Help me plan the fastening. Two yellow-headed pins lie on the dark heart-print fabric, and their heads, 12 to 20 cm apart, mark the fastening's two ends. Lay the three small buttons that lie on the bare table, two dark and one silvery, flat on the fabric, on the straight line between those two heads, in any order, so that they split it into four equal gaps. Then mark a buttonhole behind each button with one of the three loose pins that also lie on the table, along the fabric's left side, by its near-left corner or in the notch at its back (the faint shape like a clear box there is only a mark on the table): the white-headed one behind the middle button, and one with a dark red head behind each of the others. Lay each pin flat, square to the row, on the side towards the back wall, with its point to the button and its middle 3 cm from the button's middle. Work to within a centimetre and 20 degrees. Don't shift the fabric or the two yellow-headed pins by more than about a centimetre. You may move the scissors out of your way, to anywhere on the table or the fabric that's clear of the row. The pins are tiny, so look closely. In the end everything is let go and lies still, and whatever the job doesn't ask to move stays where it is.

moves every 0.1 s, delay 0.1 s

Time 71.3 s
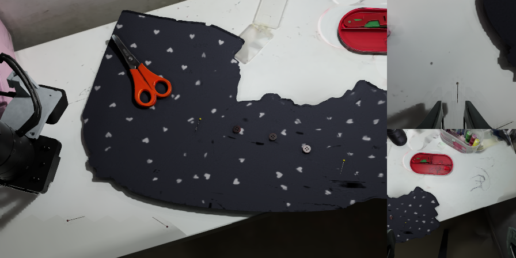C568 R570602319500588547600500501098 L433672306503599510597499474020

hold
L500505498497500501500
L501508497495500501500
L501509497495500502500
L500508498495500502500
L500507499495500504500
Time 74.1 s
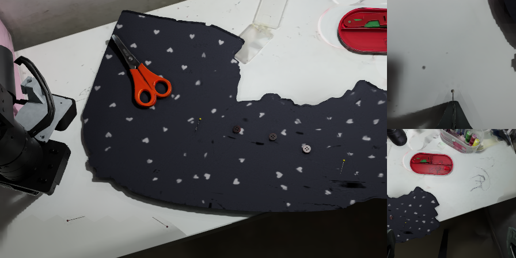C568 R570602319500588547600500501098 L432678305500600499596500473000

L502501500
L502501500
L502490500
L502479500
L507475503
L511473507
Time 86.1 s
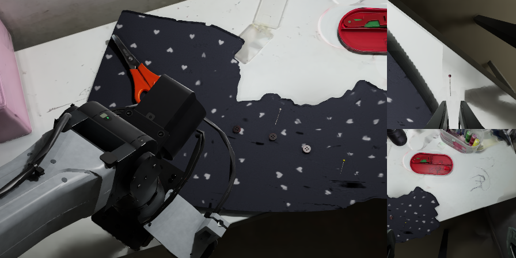C568 R570602319500588547600500501098 L471673291498600500444499417012

L502508500
L503508501
L504509501
L503511500
L502511499
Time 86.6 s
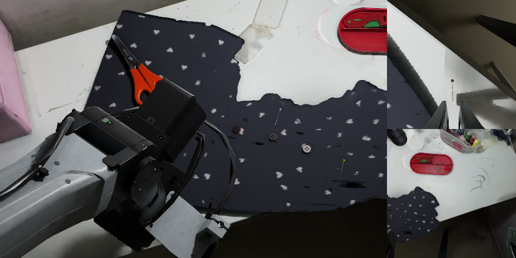C568 R570602319500588547600500501098 L471675291499600501444500417012

L502511499
L503508499
L503506499
L503504499
L502503499
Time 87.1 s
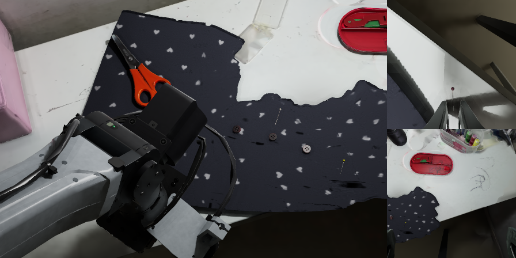C568 R570602319500588547600500501098 L471677291499600501444500417012

L501503498
L501503498
L501503498
L501501499
hold
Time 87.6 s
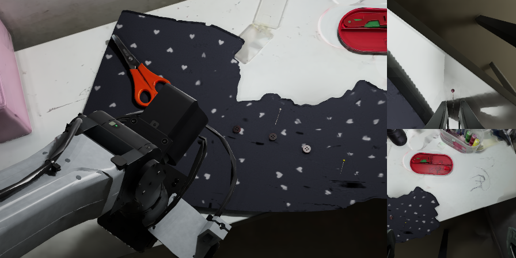C568 R570602319500588547600500501098 L471678291499600500444499417013

hold
L501501499499499500495
L501501499499499500495
L501501499499499500495
L501501499499499500495
L501501499499499500495
hold
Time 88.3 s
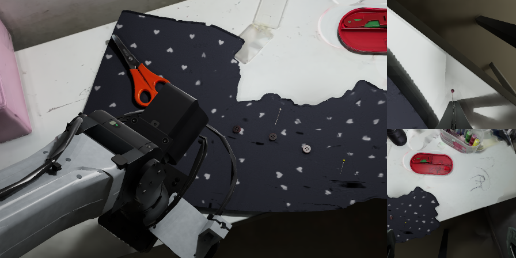C568 R570602319500588547600500501098 L471678291499600500445499417000

hold
hold
L500490499499500500508
L501479499
L506475500
L513474505
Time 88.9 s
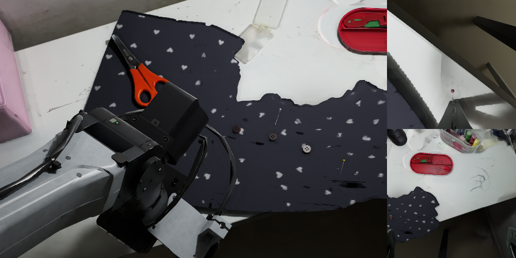C568 R570602319500588547600500501098 L471676290498600498445497416000

L511481504
L505488501
L500493499
L500493500
L501493501
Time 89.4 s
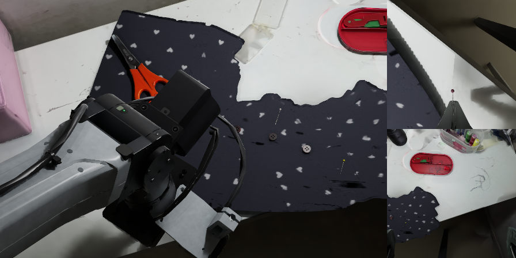C568 R570602319500588547600500501098 L474672291498600498445498417000

L502493502
L502494503
L502495503
L501497501
L501497501
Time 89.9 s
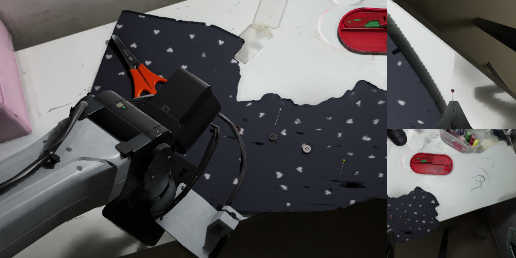C568 R570602319500588547600500501098 L474671291498600498445497416000

L501498501
hold
hold
hold
L502496501500492500500
L504491502500484500500
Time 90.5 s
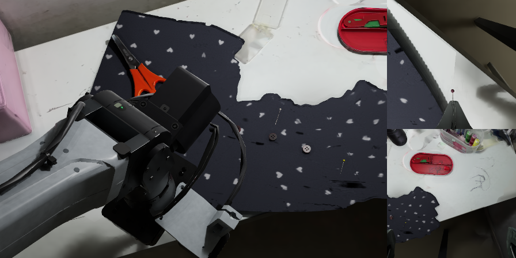C568 R570602319500588547600500501098 L474671292498600499446498416000

L510487506500478500500
L514485508500474500500
L518488510499472501500
L520492510497471502500
L521496510497470502500
